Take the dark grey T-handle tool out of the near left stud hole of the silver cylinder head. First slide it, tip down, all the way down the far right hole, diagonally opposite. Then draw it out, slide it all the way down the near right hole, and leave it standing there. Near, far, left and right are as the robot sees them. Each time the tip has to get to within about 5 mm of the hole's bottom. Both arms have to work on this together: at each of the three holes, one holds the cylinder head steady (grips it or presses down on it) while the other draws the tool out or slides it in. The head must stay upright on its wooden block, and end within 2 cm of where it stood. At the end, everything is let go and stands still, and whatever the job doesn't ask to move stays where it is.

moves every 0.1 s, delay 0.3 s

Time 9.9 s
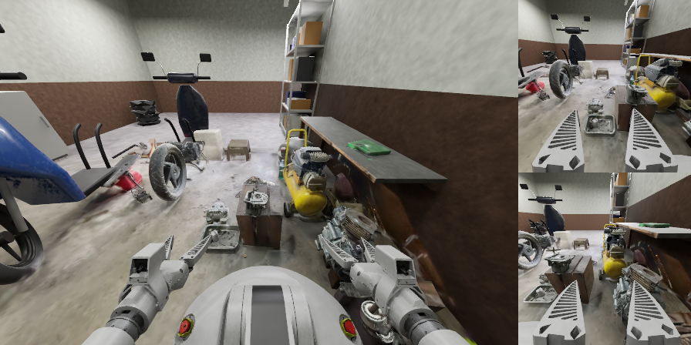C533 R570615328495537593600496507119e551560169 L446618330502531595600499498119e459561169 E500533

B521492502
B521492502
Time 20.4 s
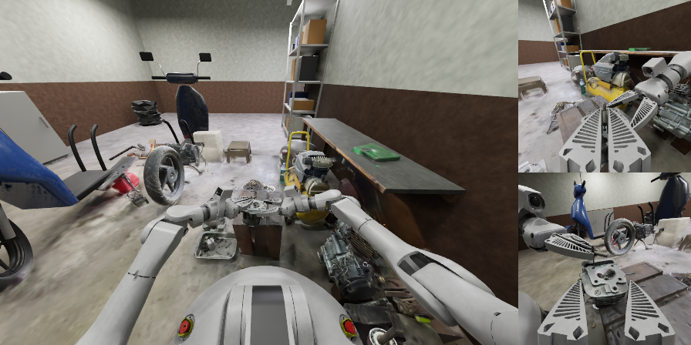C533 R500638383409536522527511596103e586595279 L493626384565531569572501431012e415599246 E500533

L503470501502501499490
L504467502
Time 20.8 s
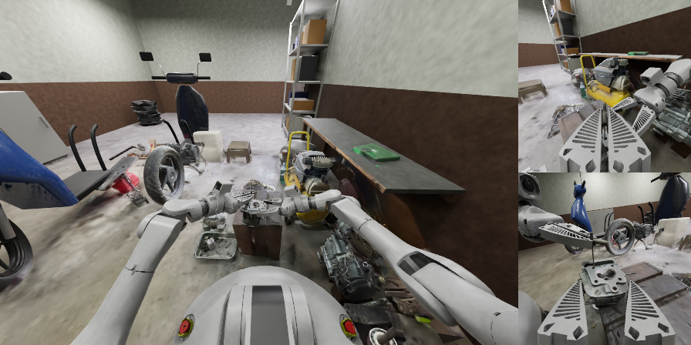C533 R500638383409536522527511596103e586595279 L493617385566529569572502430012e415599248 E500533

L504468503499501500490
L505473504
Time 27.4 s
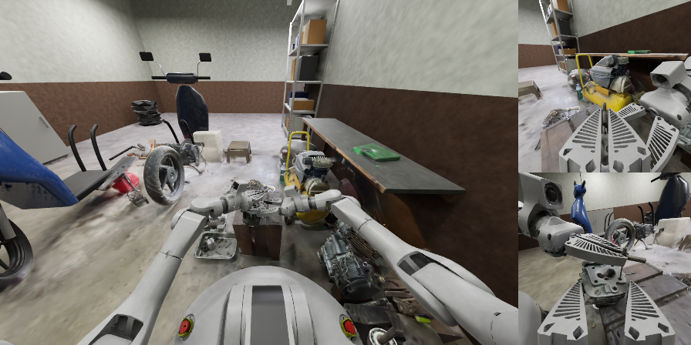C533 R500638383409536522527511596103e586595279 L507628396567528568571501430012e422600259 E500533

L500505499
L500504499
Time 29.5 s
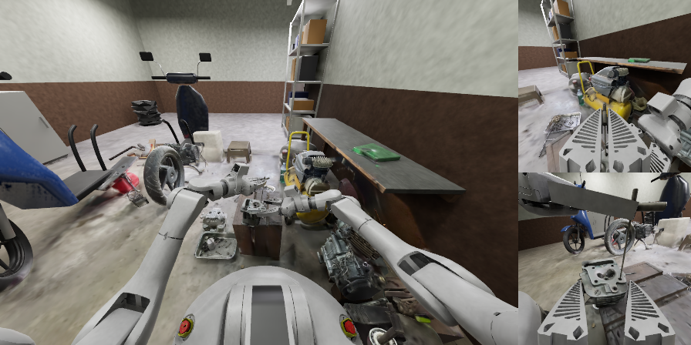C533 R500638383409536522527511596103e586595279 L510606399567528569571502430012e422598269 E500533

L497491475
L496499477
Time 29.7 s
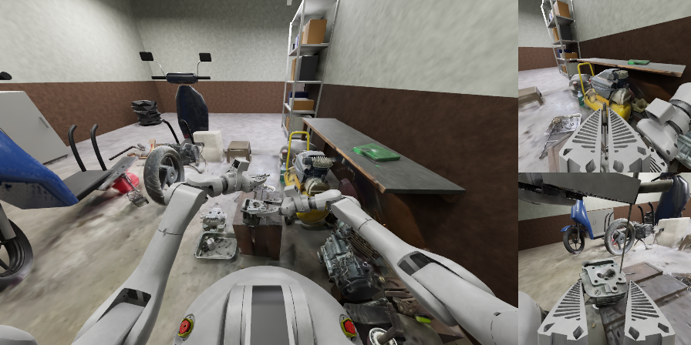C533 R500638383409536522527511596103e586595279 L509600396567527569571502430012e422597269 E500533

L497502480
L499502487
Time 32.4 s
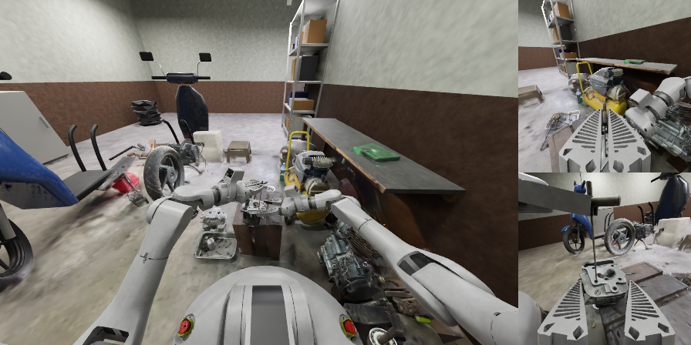C533 R500638383409536522527511596103e586595279 L506605385567528569571501430012e420600256 E500533

L500503499
L499502500
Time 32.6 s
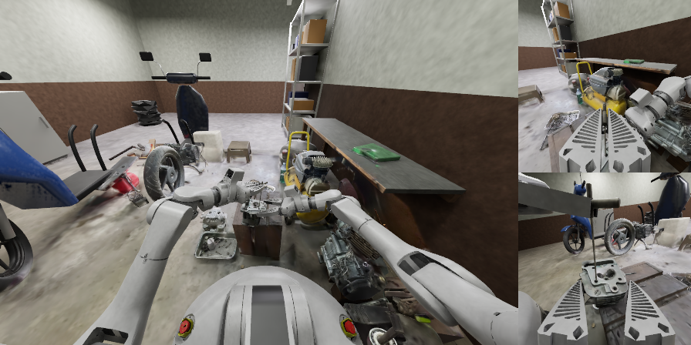C533 R500638383409536522527511596103e586595279 L506606385567528568571501430012e420600256 E500533

hold
hold
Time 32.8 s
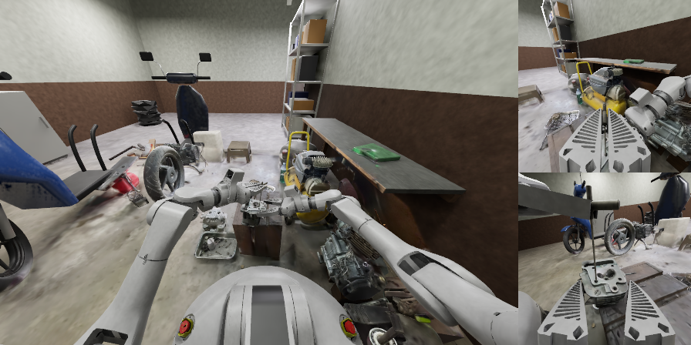C533 R500638383409536522527511596103e586595279 L506606385567528568571501430012e420600256 E500533

hold
hold
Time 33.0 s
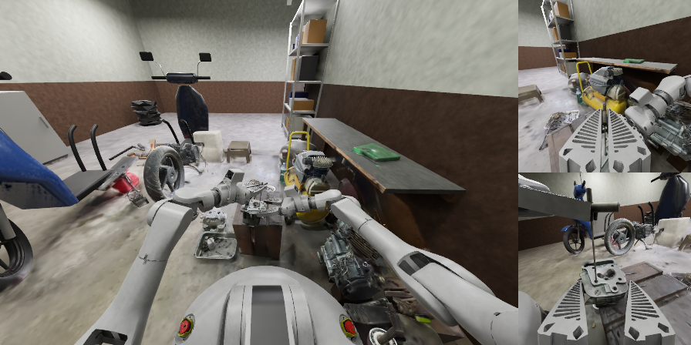C533 R500638383409536522527511596103e586595279 L506606385567528568571501430012e419600255 E500533

L500504500
L500509500
L500517498
L499523497499500501490
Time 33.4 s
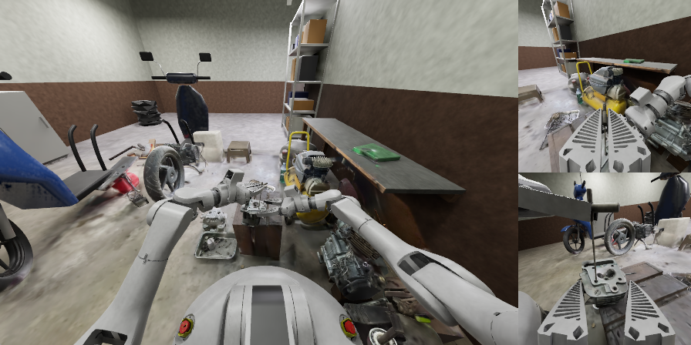C533 R500638383409536522527511596103e586595279 L506607385567527568571501430012e419600255 E500533

L498528497
L497527497
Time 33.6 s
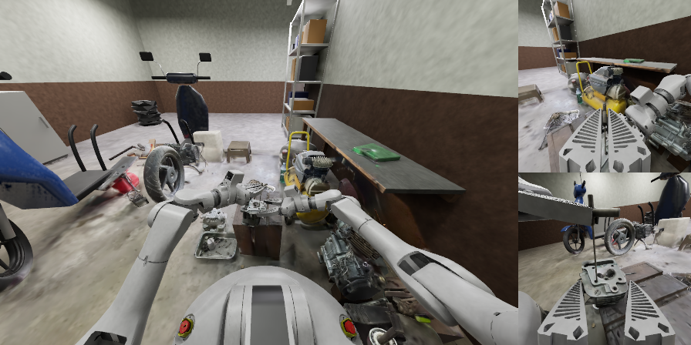C533 R500638383409536522527511596103e586595279 L506611385568527568571501430012e419601253 E500533

L498519497
L498516497
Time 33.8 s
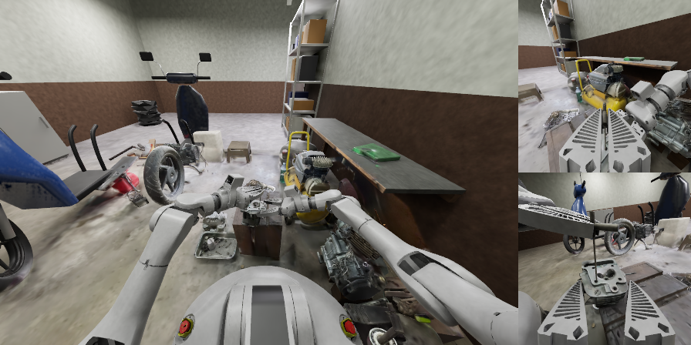C533 R500638383409536522527511596103e586595279 L505614384568528568571501430012e419601251 E500533

L499515498
L499516498
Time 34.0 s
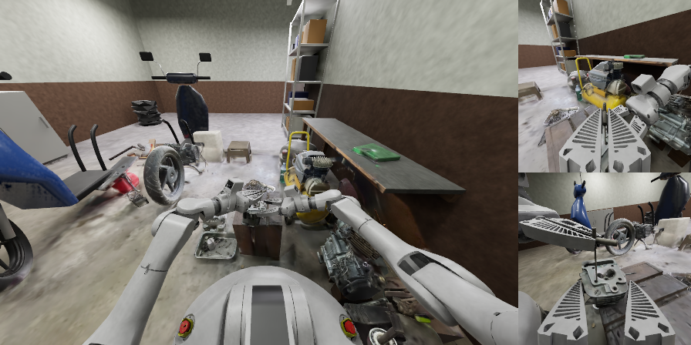C533 R500638383409536522527511596103e586595279 L505619384568528568571500430012e419601249 E500533

L500511498
L499509498
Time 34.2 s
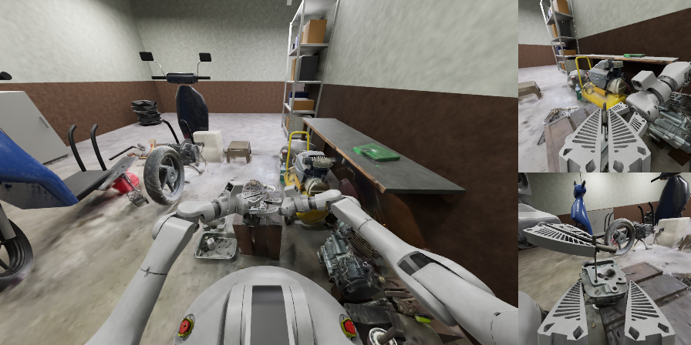C533 R500638383409536522527511596103e586595279 L504622383567528568571501430012e419601248 E500533

L499508499
L500508499
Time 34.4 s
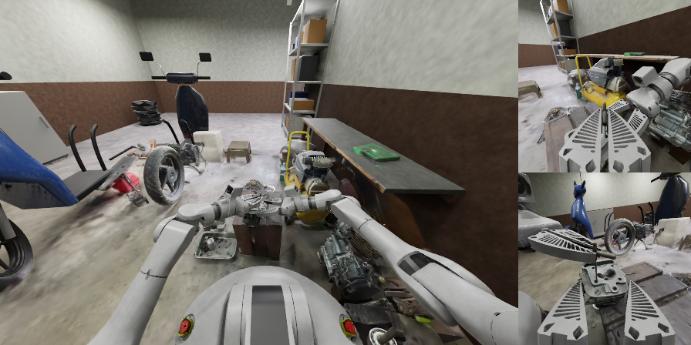C533 R500638383409536522527511596103e586595279 L504623383567528568571500430012e419601247 E500533

L500507499
L500506499
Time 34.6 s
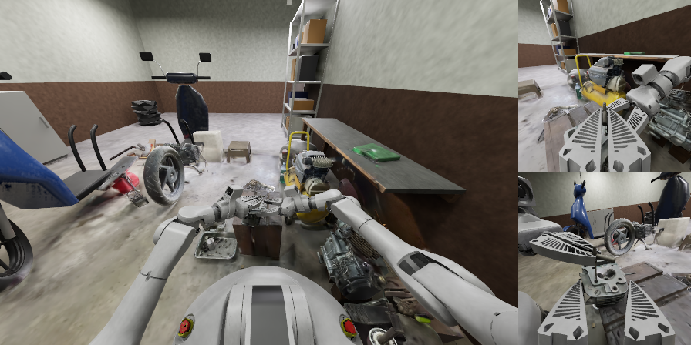C533 R500638383409536522527511596103e586595279 L504625383567528568571500430012e419601247 E500533

L500506499
L500506499
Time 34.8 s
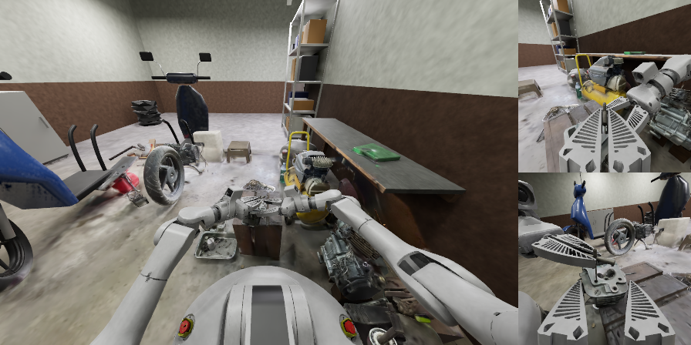C533 R500638383409536522527511596103e586595279 L504626383567528568571500430012e419601246 E500533

L500505499
L501503500
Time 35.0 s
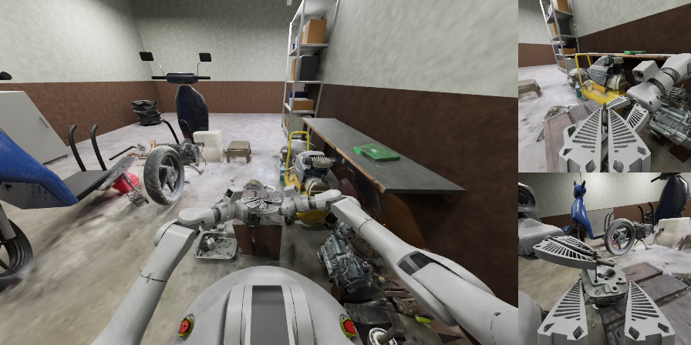C533 R500638383409536522527511596103e586595279 L504627382567528568571500430012e419601246 E500533

L501502500
hold
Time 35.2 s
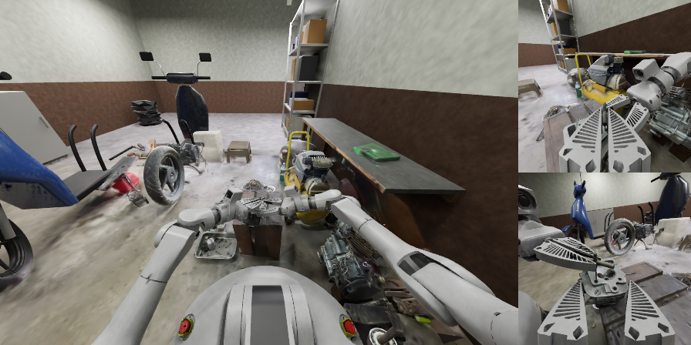C533 R500638383409536522527511596103e586595279 L504628382567528568571500430012e419601246 E500533

hold
hold
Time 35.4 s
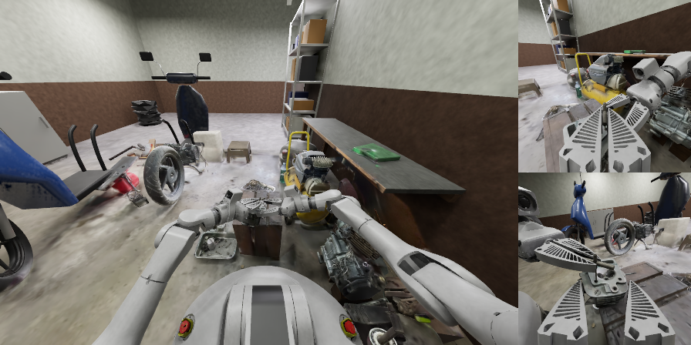C533 R500638383409536522527511596103e586595279 L504628382567528568571500430012e419601246 E500533

R500500500500500500517 L500501500500500500529
R500500500500500500517 L500500500500500500529
R500500500500500500511 L500500500500500500523
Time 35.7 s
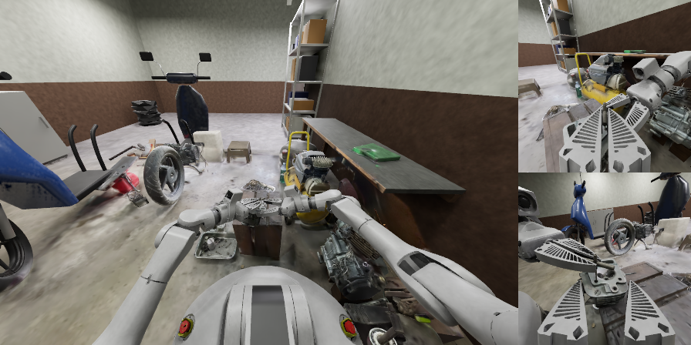C533 R500638383409536522527511595106e586595279 L504628382567528568571501430015e419601246 E500533

L500500500500500500505
hold
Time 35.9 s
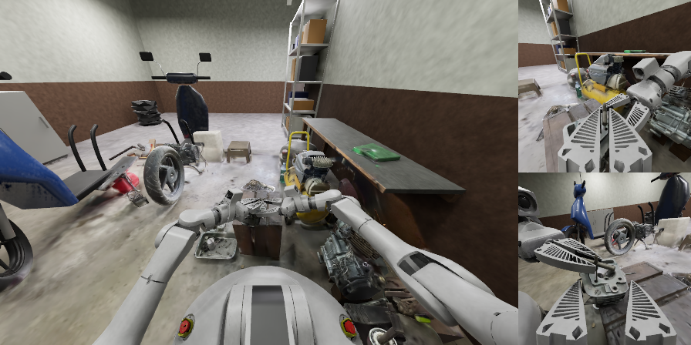C533 R500638383409536522527512595117e586595279 L504628382567528568571501430035e419601246 E500533

hold
hold
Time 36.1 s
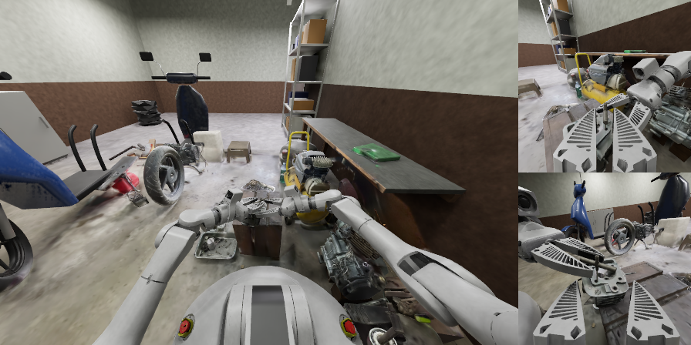C533 R500638383409536522527512595118e586595279 L504628382567528568571501430039e419601246 E500533

R502499500 L498499497
R505497499 L495497495
R512494497 L488493489
R517490496 L484489483
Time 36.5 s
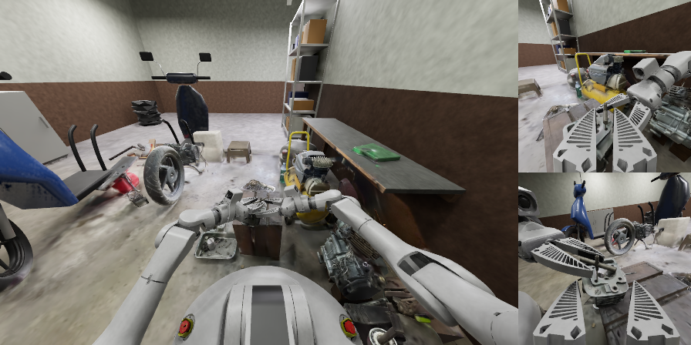C533 R501638383409537521527512596118e586595279 L504628382567528568571501430039e419601245 E500533

R521488495 L484487479
R520489494 L485487480
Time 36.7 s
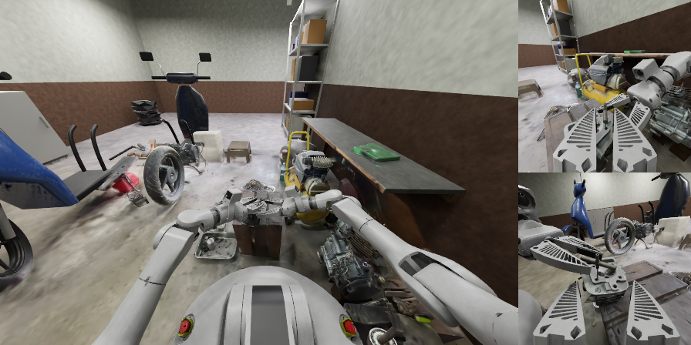C533 R502637382410537521527511596118e587594278 L501626381567528569571502430039e418601243 E500533

R517491495 L488490484
R513493496 L491491487
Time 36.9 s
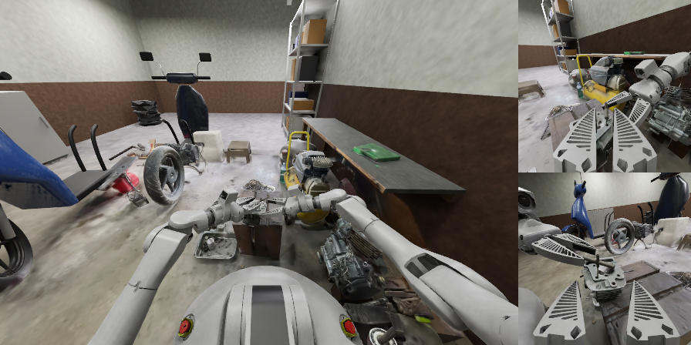C533 R507635381410537521527511596118e590594277 L497622376567528569571502430039e416600239 E500533

R510493497 L493491489
R508493498e511494499 L495492491
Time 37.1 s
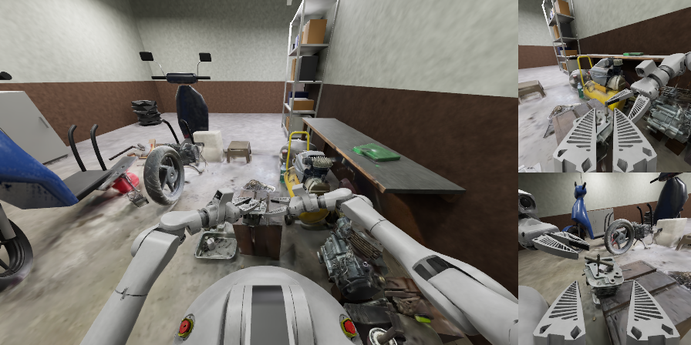C533 R510634380410537521527511596118e592593276 L495621374567528569571502430039e415599237 E500533

R507494499e511494500 L496494493
R507494501 L496495494
